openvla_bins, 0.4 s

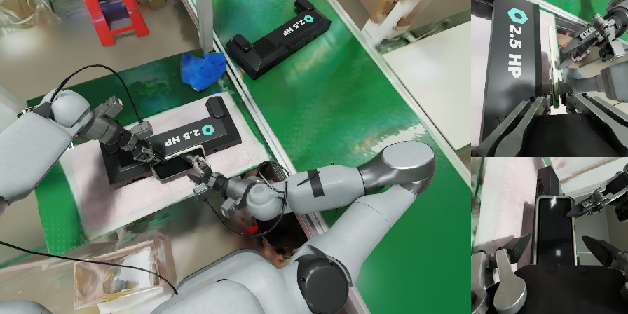R -167 26 827, -81 -36 46, -11 -67 -73, 100. L -225 11 806, 55 42 73, 39 64 -66, 11. Camera 880, 7 -35 -94

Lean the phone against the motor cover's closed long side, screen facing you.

165 102 94 128 128 128 255 128 128 128 128 128 128 0
